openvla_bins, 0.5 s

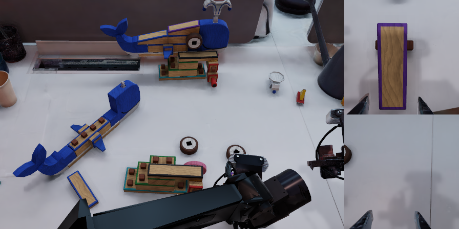R 334 94 630, -6 9 99, 100 -6 6, 40. L 147 195 659, 8 20 98, 98 14 -11, 46. Camera 707, 1 -64 -77

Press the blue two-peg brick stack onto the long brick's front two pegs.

128 128 128 128 128 128 113 129 128 131 128 128 128 130
